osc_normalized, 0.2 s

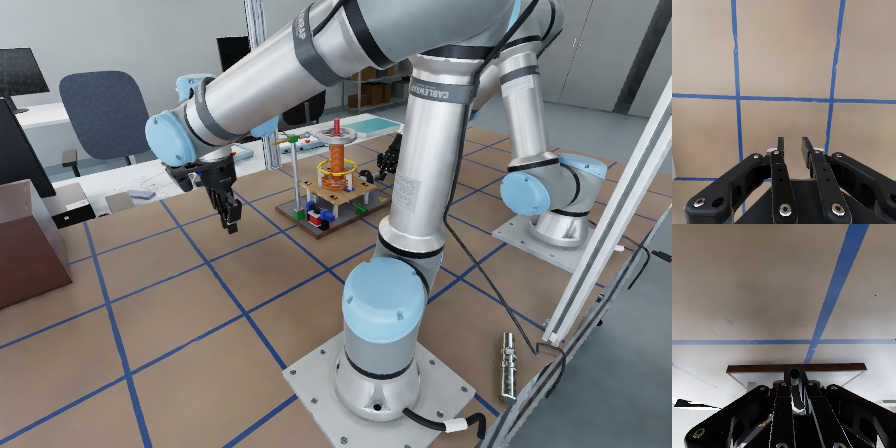R 579 -225 42, -2 71 -70, -100 -3 0, 13. L 437 433 158, 0 0 -100, 100 4 0, 27. Camera -235 641 579, 66 -52 -54, -63 -78 -1

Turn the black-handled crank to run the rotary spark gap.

[-0.014, 0.000, 0.000, 0.000, 0.000, 0.000, 0.99, 0.000, 0.000, 0.000, 0.000, 0.000, 0.000, 0.38]
